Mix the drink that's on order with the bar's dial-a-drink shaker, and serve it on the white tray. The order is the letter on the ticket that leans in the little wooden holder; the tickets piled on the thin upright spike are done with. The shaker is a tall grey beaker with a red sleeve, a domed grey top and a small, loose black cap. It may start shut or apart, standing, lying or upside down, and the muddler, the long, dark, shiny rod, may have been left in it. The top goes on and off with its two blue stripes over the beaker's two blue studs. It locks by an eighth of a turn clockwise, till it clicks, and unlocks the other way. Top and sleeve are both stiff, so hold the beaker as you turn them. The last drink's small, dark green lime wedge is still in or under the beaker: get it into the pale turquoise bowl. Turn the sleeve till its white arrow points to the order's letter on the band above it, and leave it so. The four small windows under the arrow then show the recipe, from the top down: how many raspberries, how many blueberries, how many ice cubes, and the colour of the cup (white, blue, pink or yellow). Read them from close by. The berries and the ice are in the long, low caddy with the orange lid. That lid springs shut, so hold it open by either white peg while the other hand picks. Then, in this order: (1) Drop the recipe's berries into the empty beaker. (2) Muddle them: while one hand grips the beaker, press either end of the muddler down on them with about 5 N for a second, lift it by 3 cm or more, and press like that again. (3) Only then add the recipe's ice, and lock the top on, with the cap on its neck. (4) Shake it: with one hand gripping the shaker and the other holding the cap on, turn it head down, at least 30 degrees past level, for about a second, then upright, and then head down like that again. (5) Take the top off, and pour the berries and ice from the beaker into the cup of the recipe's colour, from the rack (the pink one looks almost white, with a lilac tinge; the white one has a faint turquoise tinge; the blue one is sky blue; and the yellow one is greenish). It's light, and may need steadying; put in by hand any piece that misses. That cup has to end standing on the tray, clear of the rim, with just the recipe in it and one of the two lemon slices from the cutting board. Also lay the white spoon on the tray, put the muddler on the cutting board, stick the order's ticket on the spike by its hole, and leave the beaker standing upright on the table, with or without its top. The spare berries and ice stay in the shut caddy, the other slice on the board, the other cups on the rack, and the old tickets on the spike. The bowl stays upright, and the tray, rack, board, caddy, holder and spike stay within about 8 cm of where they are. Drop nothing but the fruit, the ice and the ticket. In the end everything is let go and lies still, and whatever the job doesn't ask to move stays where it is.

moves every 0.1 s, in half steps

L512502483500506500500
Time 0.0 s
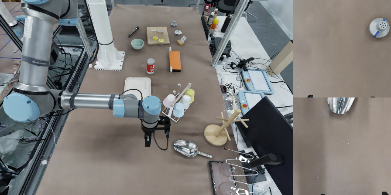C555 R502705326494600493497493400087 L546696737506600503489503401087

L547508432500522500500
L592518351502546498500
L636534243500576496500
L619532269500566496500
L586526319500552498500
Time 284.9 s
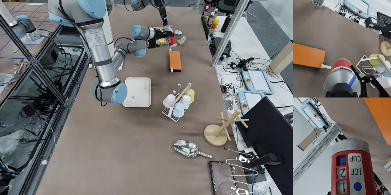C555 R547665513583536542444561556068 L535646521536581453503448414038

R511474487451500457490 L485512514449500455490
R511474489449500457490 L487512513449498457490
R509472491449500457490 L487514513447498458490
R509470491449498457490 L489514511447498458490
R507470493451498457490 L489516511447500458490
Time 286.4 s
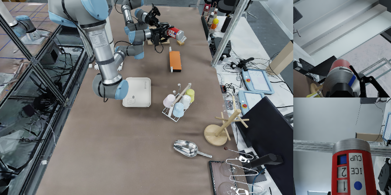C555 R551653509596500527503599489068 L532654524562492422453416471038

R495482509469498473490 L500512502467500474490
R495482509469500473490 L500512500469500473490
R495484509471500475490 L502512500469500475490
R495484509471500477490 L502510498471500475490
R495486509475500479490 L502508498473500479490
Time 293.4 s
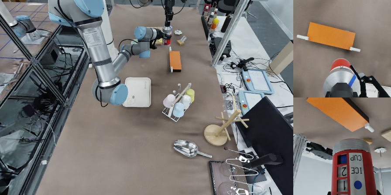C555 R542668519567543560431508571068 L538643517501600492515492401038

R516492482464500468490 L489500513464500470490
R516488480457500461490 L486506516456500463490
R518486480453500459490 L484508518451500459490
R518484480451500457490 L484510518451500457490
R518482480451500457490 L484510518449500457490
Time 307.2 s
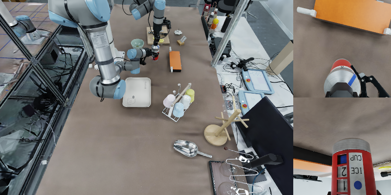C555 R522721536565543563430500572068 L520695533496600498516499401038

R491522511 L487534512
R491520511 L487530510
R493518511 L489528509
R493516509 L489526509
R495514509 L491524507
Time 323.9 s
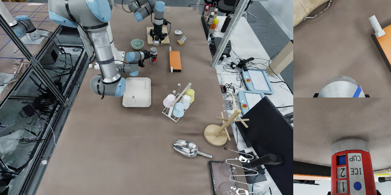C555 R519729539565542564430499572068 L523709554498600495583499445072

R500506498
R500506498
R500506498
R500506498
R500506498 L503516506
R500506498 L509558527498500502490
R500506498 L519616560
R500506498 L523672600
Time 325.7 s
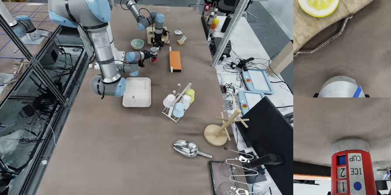C555 R519729539565542564430499572068 L527745579497600493583499445072

R500506498 L500504502
R500506498
R500506498
R500506498 L500514502
R500506498 L500526502
R500506498 L500528500
R500506498 L500524500500500500516
R500506498 L500516498500500500516
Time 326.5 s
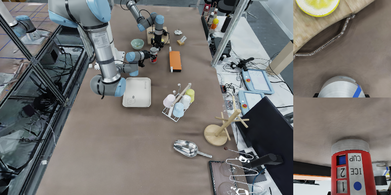C555 R519729539565542564430499572068 L527748579497600494583499445072

R500506498 L500508498500500500516
R500506498 L500502498500500500516
R500506498 L502500498500500500514
R500506498
R500506498
R500506498
R500506498
R500506498
R500506498
R500506498
R500506498 L500466502
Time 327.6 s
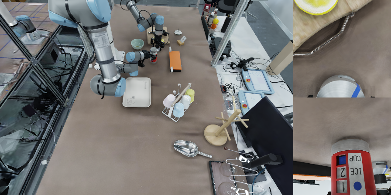C555 R519729539565542564430499572068 L527748579497600494583499445087

R500506498 L500434504
R500506498 L503388506
R500506498 L505354511
R500506498 L503378510
R500506498 L503412510
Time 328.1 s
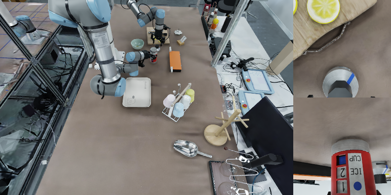C555 R519729539565542564430499572068 L527733579497600494583499445087

R500506498 L501448506
R500506498 L500474504
R500506498 L500488504
R500506498 L500494504
R500506498
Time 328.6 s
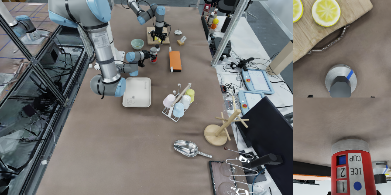C555 R519729539565542564430499572068 L527729580497600494583499445087

R500506498
R500506498
R500506498
R500506498
R500506498
R500506498
R500506498
R500504498
R500500498
R500500498498500502520
R500500498498500502520
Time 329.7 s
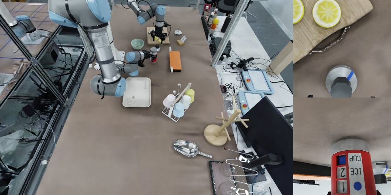C555 R519729539565542564430500572068 L527728580497600494583499445087

R500500496498500502520
R500500498498500500520
R502498498500500500515
hold
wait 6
R484482484
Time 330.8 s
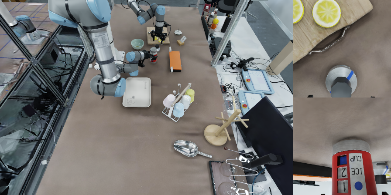C555 R519729539565542563430499572087 L527728580497600494583499445087

R468464469
R446438450
R426420434
R437414445498500500493
R453412461498500500493
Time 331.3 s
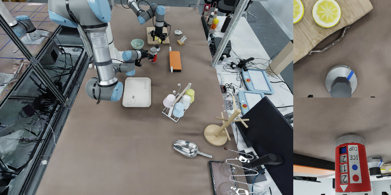C555 R512720532565542563430500572087 L527728580497600494583499445087

R471402477500500500482
R485394490500500500483
R491416495500500500489
R496440498500500500489
R498464498
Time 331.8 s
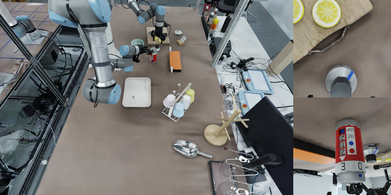C555 R510707529565543563430500572069 L527728580497600494583499445087

R498482500
R498492500
hold
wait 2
R504500500498500498500
R513500494491498495500
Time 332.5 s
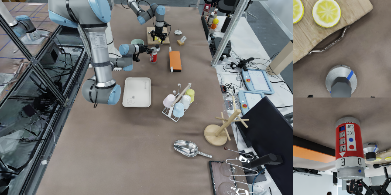C555 R510706529565543563430500572069 L527728580497600494583499445087

R530502484481492490500
R551502470466488486500
R573504455454482481500
R592504437441478476500
R608504419431472474500
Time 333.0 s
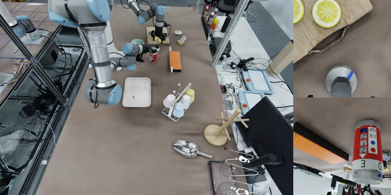C555 R518706524564549559426519565069 L527728580497600494583499445087

R620502400422468473500
R625498379415466475500
R629492361411464478500
R627486345409462482500
R622480331410460488500
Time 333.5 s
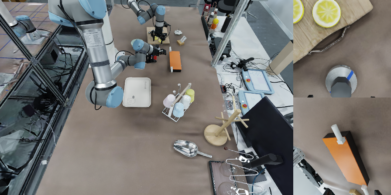C555 R537706506562564545422551535069 L527728580497600494583499445087

R612474320413460492500
R600468316419460497500
R586462315426462502500
R571458323432466506500
R558456332441468509500
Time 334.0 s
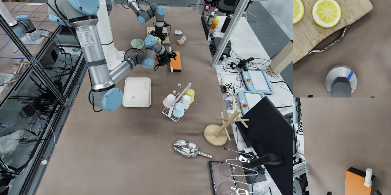C555 R552701479556578527420559495069 L527728580497600494583499445087

R543456350449472510500
R532458370459476511500
R522464395469480510500
R514472424479486508500
R509482451487492506500
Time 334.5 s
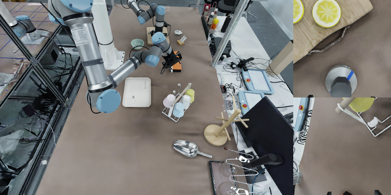C555 R556696461549586516419552473069 L527728580497600494583499445087

R505490471492496503500
R502494486
R501498494
hold
hold
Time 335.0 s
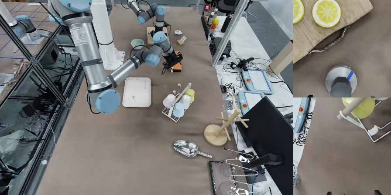C555 R557695458548586515419550471069 L527728580497600494583499445087

hold
R501500494498498502500
R505504477494496503500
R509508455489492505500
R512512426483486510500
R514518396476480515500
R515520367470476519500
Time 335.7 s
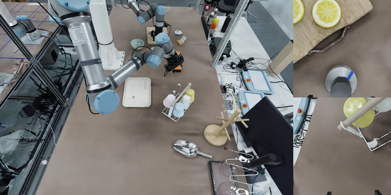C555 R558696451544589511419545463069 L527728580497600494583499445087

R514520343468472524500
R510518326469468528500
R505514312471466529500
R498508305474464533500
R492502304480464533500
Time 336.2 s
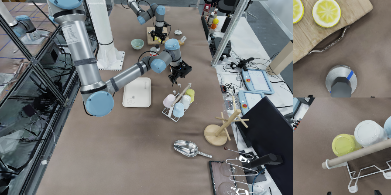C555 R560698425530595502422526444069 L527728580497600494583499445087

R484496307486464534500
R479490315492464533500
R474486328497466530500
R472482344501470526500
R473480364505472524500
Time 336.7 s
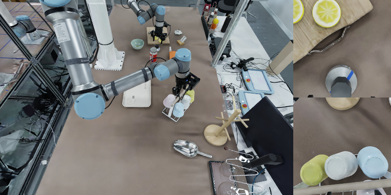C555 R557696398514599502431511429069 L527728580497600494583499445087

R473482386506478519500
R478484410508482515500
R483488436507488509500
R489492457505492506500
R493496475502496504500
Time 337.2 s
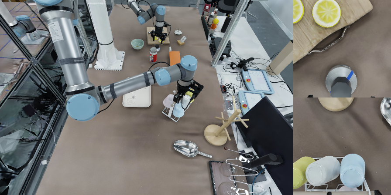C555 R554694385507600506437509423069 L527728580497600494583499445087

R496498486
R497500492
R498502496
hold
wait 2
R508526497501506510500
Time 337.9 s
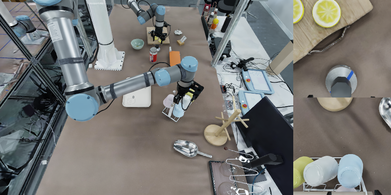C555 R553694384506600506437508423069 L527728580497600494583499445087

R518572498499520526500
R524592501498526534500
R521580506497522530500
R515556506498516522500
R509532505499510512500
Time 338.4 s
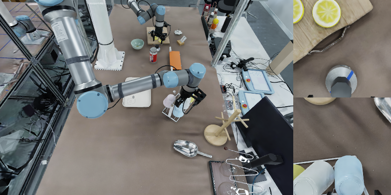C555 R556704383493600505429499430069 L527728580497600494583499445087

R505516506499504506500
R502506504
R502502504
R502502504
R500500504
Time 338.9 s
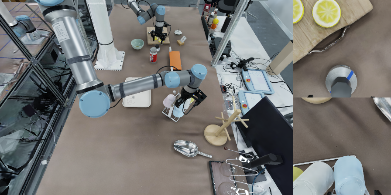C555 R556705383491599505428497431069 L527728580497600494583499445087

R500500504
R500500504
R500500504
R502500504
R502500504
R502500504
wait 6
R498516500
R494546503
R492560503
R492554501
R492540499
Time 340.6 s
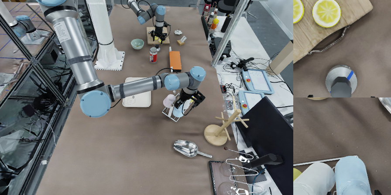C555 R556711385491599505428497430069 L527728580497600494583499445087

R494524499
R496512496
R498506496
R498504496
R498502496
R498502498
hold
R498502498
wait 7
